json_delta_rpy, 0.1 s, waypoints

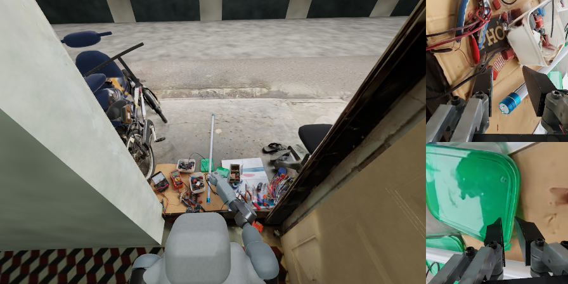R 720 -85 41, 47 -7 -88, -85 22 -47, 15. L 473 94 110, 77 15 -62, 63 -31 71, 32. Camera -76 -37 1345, 70 -1 -71, -3 -100 -1

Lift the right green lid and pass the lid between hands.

{"right": {"position": {"x": 2.9, "y": -3.2, "z": -17.2}, "rotation": {"roll": 3.0, "pitch": -0.5, "yaw": 0.8}, "grip": 0.14}, "left": {"position": {"x": 0.0, "y": 0.0, "z": -0.2}, "rotation": {"roll": -0.4, "pitch": 0.5, "yaw": 0.1}, "grip": 0.30}}
